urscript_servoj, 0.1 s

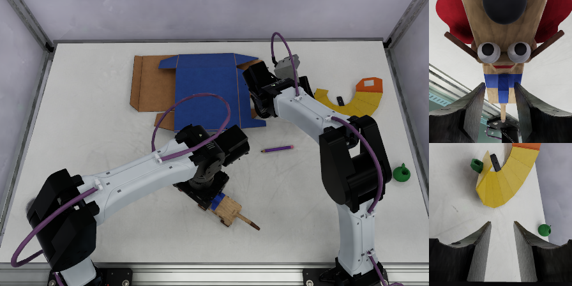R joints 24 125 93 -42 62 18, 444 -263 94, 48 -75 -45, -28 -62 73, 30. L joints -54 107 85 -70 -5 -107, 192 14 98, 5 8 -100, 80 -59 -1, 37. Camera -25 -3 869, 42 1 -91, 0 -100 -1
servoj([0.4213, 2.1838, 1.6192, -0.7342, 1.0819, 0.3062]) # right
rq_move(169) # right
servoj([-0.9388, 1.8646, 1.4897, -1.2256, -0.0933, -1.8737]) # left
rq_move(147) # left

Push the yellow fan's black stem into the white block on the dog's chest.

servoj([0.4361, 2.2311, 1.6320, -0.6837, 1.1426, 0.2335]) # right
rq_move(167) # right
rq_move(150) # left
